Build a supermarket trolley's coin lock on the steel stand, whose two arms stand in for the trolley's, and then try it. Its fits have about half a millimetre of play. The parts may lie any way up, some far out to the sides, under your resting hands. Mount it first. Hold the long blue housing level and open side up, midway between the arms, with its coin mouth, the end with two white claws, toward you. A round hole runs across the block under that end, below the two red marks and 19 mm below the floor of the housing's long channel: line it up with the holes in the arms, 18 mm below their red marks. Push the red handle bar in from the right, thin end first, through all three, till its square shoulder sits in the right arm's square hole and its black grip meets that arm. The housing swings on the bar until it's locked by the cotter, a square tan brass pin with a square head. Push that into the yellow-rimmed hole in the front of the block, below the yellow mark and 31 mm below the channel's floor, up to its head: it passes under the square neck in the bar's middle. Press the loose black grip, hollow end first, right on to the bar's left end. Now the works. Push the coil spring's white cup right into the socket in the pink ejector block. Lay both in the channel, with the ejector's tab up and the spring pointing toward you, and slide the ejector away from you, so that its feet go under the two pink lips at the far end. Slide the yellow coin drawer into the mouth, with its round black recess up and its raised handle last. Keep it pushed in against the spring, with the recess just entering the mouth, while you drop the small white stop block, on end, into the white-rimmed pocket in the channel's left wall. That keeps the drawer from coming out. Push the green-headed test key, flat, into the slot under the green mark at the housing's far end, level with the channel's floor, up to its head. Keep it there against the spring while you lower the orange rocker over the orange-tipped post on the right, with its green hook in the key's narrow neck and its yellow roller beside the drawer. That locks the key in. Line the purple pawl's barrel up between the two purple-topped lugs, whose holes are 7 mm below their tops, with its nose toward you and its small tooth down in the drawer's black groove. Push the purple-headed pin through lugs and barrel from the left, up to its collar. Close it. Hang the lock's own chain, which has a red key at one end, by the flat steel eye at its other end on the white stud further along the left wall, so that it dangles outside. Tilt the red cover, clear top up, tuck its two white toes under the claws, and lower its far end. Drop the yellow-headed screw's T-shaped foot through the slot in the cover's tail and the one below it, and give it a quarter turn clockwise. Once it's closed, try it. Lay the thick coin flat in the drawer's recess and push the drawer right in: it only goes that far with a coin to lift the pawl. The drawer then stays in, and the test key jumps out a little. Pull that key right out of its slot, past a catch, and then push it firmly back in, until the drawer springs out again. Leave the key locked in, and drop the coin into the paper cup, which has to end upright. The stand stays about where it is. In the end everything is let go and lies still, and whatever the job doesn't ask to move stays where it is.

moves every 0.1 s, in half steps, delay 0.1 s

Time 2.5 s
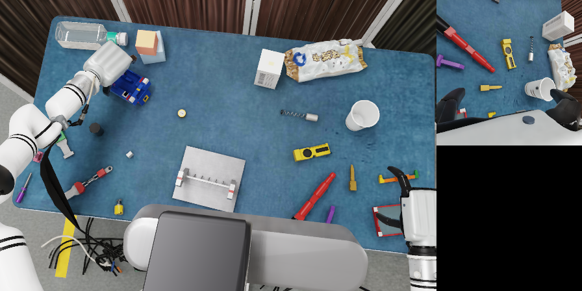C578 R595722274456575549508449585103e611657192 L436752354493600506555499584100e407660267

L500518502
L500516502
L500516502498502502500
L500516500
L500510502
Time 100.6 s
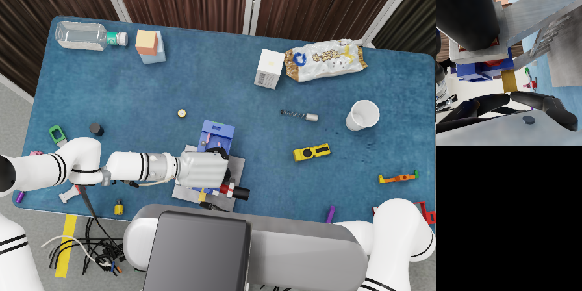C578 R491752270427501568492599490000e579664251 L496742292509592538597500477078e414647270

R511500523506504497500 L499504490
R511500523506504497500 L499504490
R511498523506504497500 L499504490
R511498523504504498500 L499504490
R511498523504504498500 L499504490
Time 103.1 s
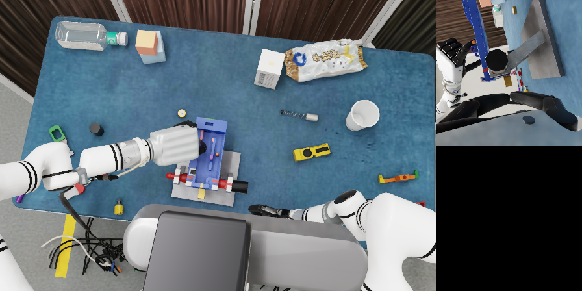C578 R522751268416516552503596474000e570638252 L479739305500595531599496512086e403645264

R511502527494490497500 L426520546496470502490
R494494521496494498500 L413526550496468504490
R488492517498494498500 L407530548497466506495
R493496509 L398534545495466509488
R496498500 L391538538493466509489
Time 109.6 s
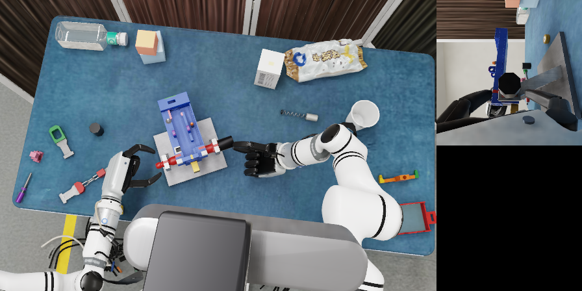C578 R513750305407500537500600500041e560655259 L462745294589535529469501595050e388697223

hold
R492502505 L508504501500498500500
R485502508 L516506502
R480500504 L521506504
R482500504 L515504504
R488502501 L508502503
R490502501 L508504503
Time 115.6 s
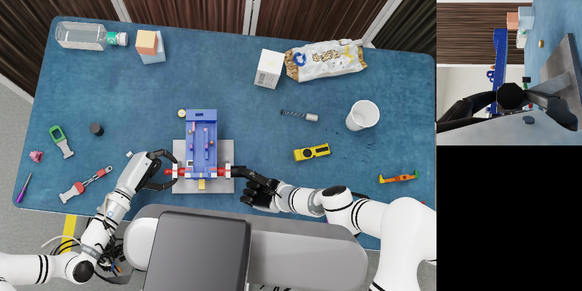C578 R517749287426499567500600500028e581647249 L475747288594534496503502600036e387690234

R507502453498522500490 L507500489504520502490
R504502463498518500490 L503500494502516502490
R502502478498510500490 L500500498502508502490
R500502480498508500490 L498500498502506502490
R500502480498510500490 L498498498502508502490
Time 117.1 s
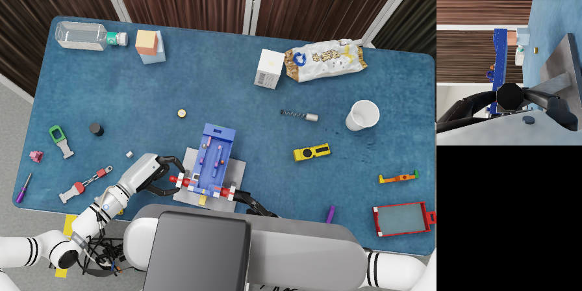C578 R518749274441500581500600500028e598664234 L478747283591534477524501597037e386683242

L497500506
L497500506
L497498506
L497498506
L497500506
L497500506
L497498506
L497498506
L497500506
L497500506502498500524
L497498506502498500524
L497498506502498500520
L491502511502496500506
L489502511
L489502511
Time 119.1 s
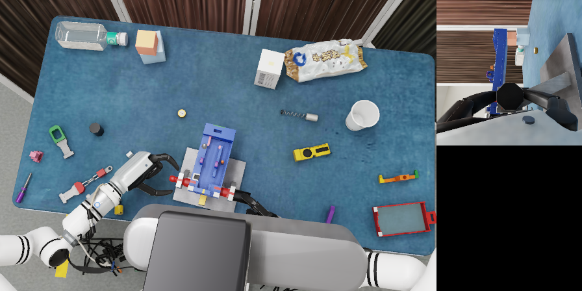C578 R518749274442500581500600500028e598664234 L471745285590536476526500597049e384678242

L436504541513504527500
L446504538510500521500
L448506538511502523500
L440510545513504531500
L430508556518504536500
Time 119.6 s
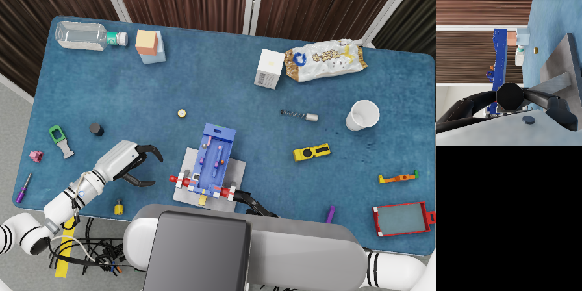C578 R518749274442500581500600500028e598664234 L460746291579556475532498595050e383668245

L431508552518504534500
L431508552518504534496
L431510552518504534500
L433506553518504534500
L433506551516504535500
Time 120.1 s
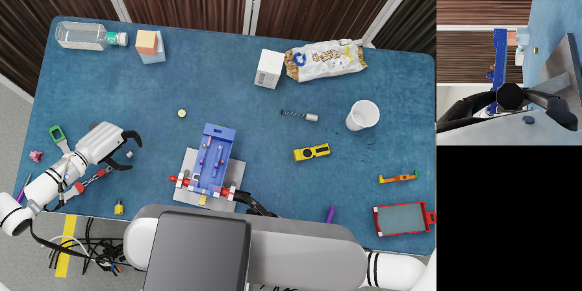C578 R518749274442500581500600500028e598664234 L445750301555581480540496592050e384658248

L433504551516504533500
L431506552518504534500
L433506551518506534500
L435504551516504533500
L435504551518506534500
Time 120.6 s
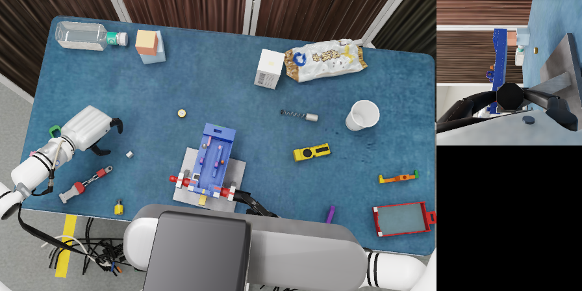C578 R518749274442500581500600500028e598664234 L432752310530595487547497588050e385654250

L435502549518504532500
L457498535510500517500
L463500530507500513500
L461506532512502519500
L461506532512502519500
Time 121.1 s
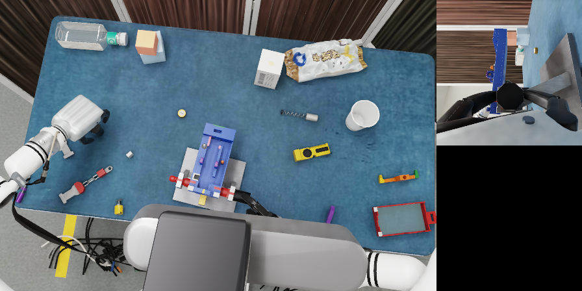C578 R518749274442500581500600500028e598664234 L421755318507600495553500585050e386653251

L476500523507498509500
L486506518504498504500
L491512513
L491514511
L489510511504498502500
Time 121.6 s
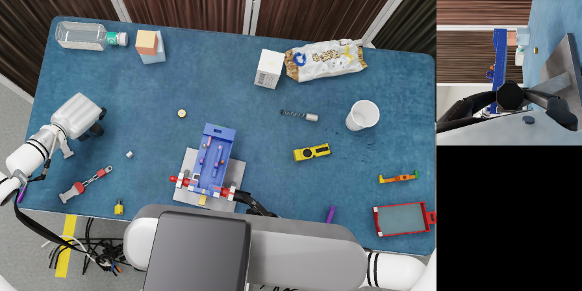C578 R518749274442500581500600500028e598664234 L418759321501600498554501584050e387656252

L489508511
L489508511
L489508511
L491506509
L491498509
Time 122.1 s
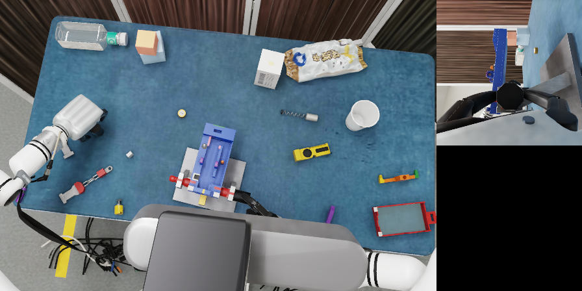C578 R518749274442500581500600500028e598664234 L418762321500600498554501584050e388659253

L491494509
L491494511
L491494511
L491494511
L491492511
L491492511
L491492511
L491492511
L491492511
L491492511
L493494507
L494496505
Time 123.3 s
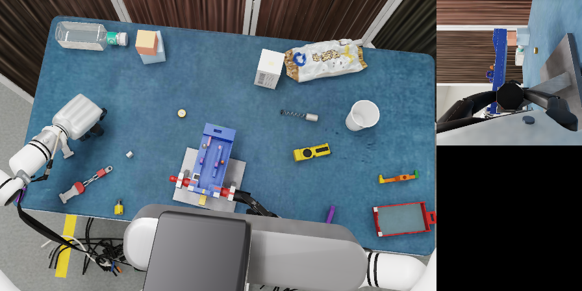C578 R518749274442500581500600500028e598664234 L417762322500600499554501584050e388660253

L496498502
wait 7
L502518498500500502500
L502534498
L506538495
L506532495
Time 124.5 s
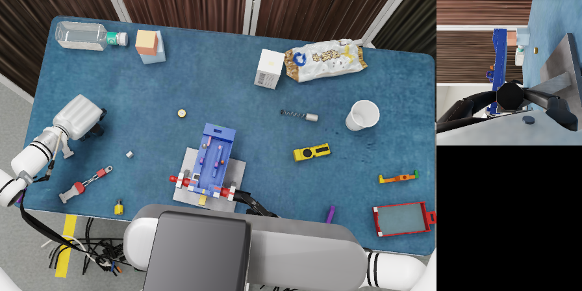C578 R518749274442500581500600500028e598664234 L416766322499600500553500585050e388663253

L506518497500500500460
L504508498500500500460
L502502500500500500476
L504502498500500500476
L504502498500500500476
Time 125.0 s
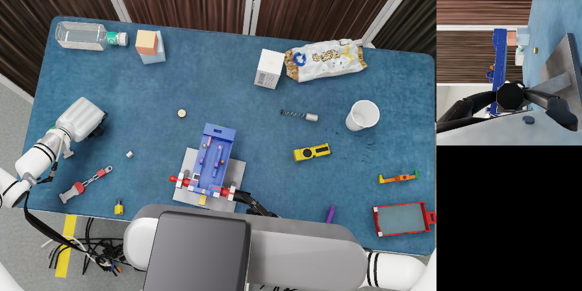C578 R518749274442500581500600500028e598664234 L416769322498600501553500585028e388665253

L504482498
L502462498
L500438504
L502428504
L502454504
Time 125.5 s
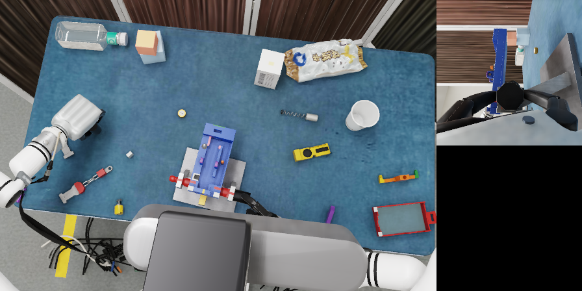C578 R518749274442500581500600500028e598664234 L417760321499600500553501585028e387659252

L500484502
L502502496
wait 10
L511498493495498488490
L522496484492496479490
L526494479491498475490
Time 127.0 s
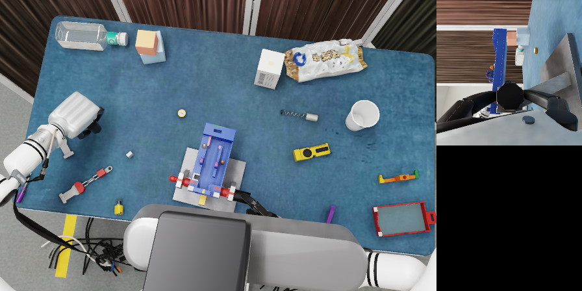C578 R518749274442500581500600500028e598664234 L419756320507600497551499586028e387655252

L532496476487496469490
L532496476487496469490
L531494475489496469490
L531494475486496467490
L531496475486496467490
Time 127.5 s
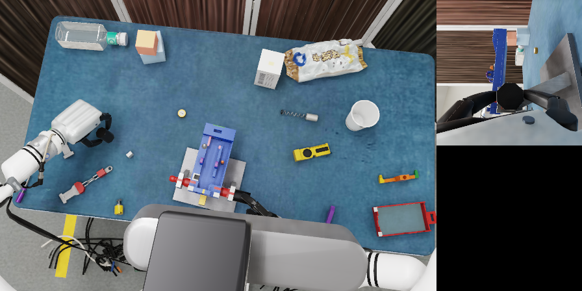C578 R518749274442500581500600500028e598664234 L428754313538591485546496589028e386659251

L533496474489496469490
L533496472486494467490
L533496474486494467490
L533496474487496469490
L535496472486496467490
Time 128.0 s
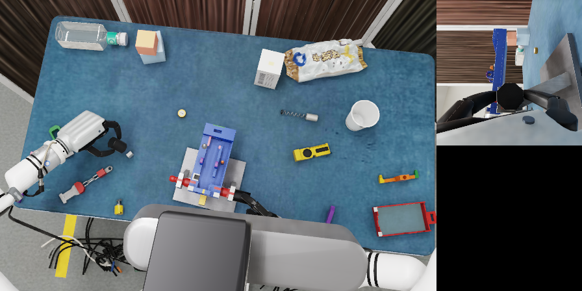C578 R518749274442500581500600500028e598664234 L436753307561576477540495592028e386665250

L533496472486494467490
L533496472486494467490
L535494474486494467490
L535496472488496467490
L535496472486496465490
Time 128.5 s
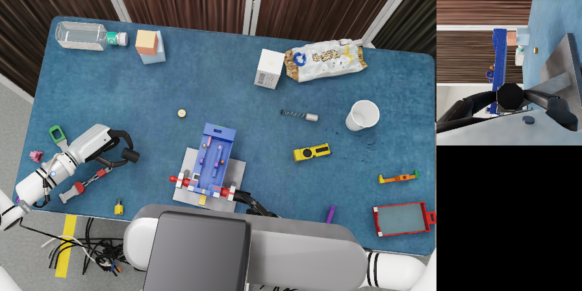C578 R518749274442500581500600500028e598664234 L445752300582550473534496594028e387676247

L535496472486494465490
L535496472486494467490
L535494474486494467490
L535494474488494467490
L521496486494496481490
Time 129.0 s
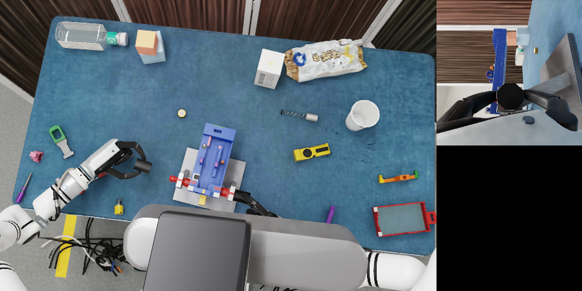C578 R518749274442500581500600500028e598664234 L454751292595516473528500596028e391689243

L519498488494498485490
L519494490494496483490
L521498488494496485490
L515496494497498492490
L514498499
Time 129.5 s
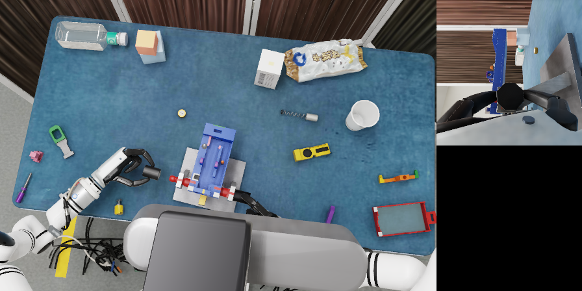C578 R518749274442500581500600500028e598664234 L459750288597503474526502597028e394695240

L514498499
L512498501500498498490
L512496501
L514498499
L508498499
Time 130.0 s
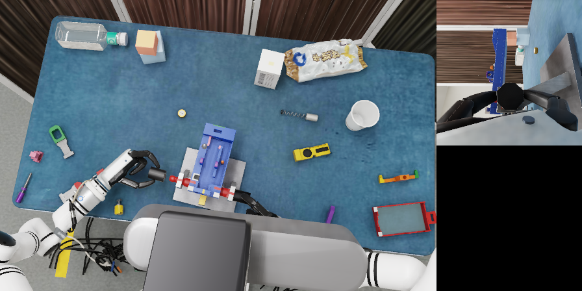C578 R518749274442500581500600500028e598664234 L463750287597503474526502597028e394695240

L502498504
L500498504
L500498504
hold
L498498504
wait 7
L506498497500500498490
L512498495
L513498493
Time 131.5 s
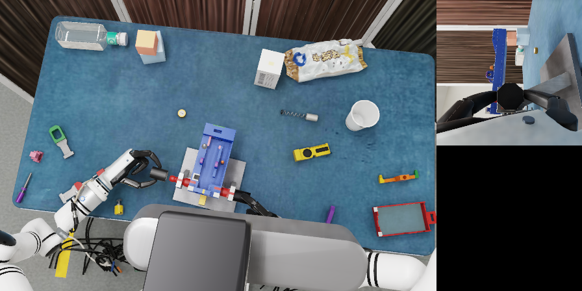C578 R518749274442500581500600500028e598664234 L464750287597502475525501597028e394695240

L510500495
L508500497
L508502497
L508500497
L510500497
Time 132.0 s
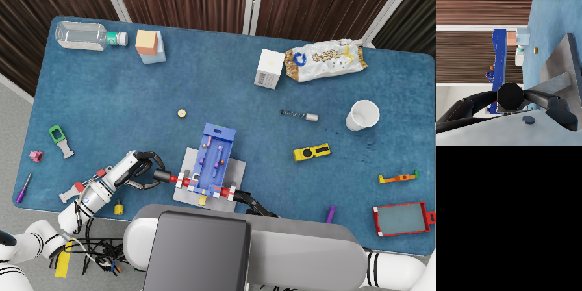C578 R518749274442500581500600500028e598664234 L466750287597502475525501597028e394695240

L506500499
hold
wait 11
L508500497
L514500497
L518500496498498498490
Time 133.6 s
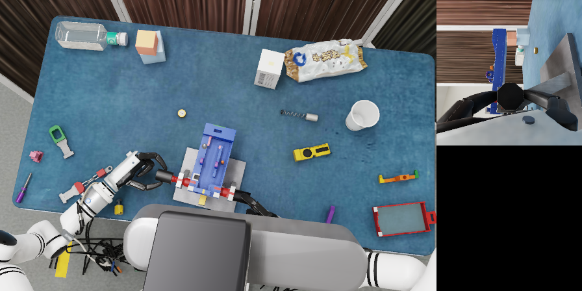C578 R518749274442500581500600500028e598664234 L467750286597502475525501597028e395696240

L510500497
L510500499
L512500499
L514500497
L506500499
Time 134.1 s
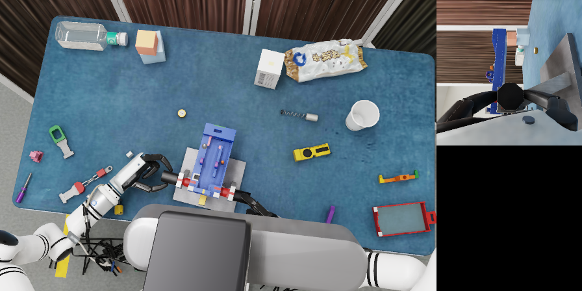C578 R518749274442500581500600500028e598664234 L471750285597501476524502597028e395696240

L504500500
L504500500
hold
hold
L504500500
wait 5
L504500500
L504500500
R500502498498500500523 L504500500500502500524
R500502498498500500523 L504500500500502500524
R500502498500500500517 L504500498500500500519
R505500508502500498506 L500500496500500500505
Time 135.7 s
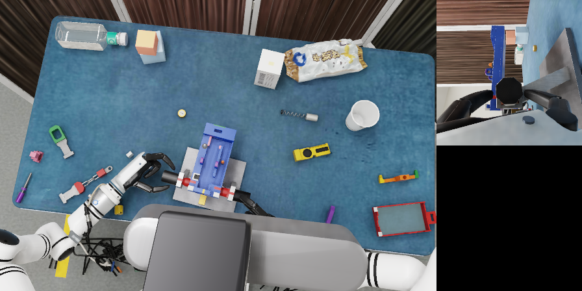C578 R517750272441500581499600499040e598664234 L471750286597501475525501597040e395696240

R507502509
R507500509
R509500509
R526498495 L476482503500498502500
R542494479 L453464509498496504500
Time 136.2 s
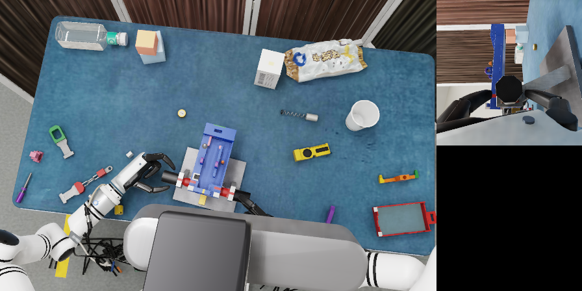C578 R517749272441500581499600498041e598663233 L471749285597501476524502597040e394695240

R540498482 L455470511
R546482497 L454490507495490509500
R559464508 L448500504491482513500
R564464511 L444502506492480515500
R558462518 L447502508492480515500
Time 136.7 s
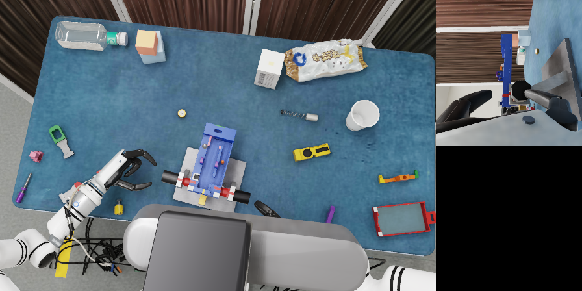C578 R529743269441501581499600498041e602650226 L458745287599509486513507599040e385684238

R557458526 L447504508490478515500
R558456530 L448504506489478513500
R554456536 L450504505491478513500
R551456543 L448506506492478515500
R549458545 L450504505491480513500
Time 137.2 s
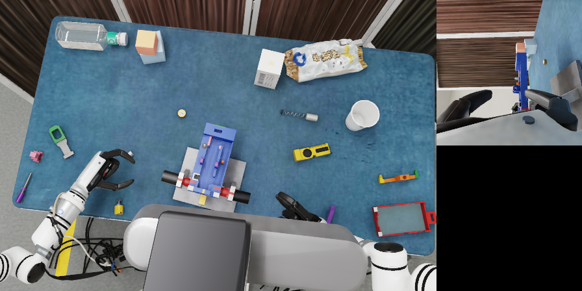C578 R541733275441501581499600498041e597630225 L445746289597522504493515599041e379676233

R549458545 L444504506490476515496
R549454547 L434506507488472519500
R534468535 L454504505491480511500
R516486516 L452504505491480511500
R507496507 L438506507488474519500
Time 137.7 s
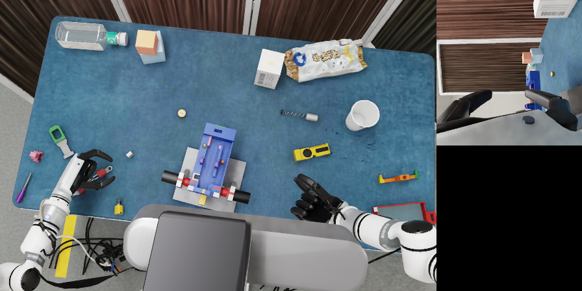C578 R548725282441501581499600498041e588619227 L433748290591536519472520594041e375670229

R507496509 L454502505491482511500
R507496507 L456500507493480511500
R507496507 L440506506490474519500
R507496509 L456502505493480511500
R507496509 L456502505493482511500
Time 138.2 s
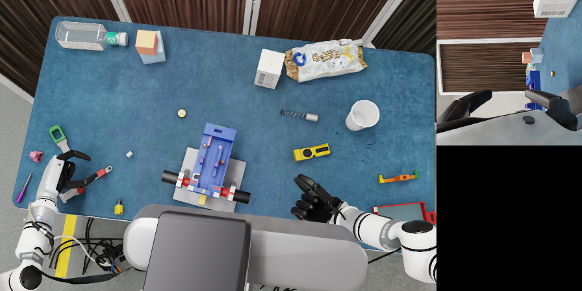C578 R548725281441501581499600498041e588619227 L419749292580550533452522585041e374666228

R507496509 L442506506490476517500
R507496507 L456502507493480513500
R507496507 L458502506493480513500
R505498508 L443506508490474517500
R505498506 L458502506495482511500
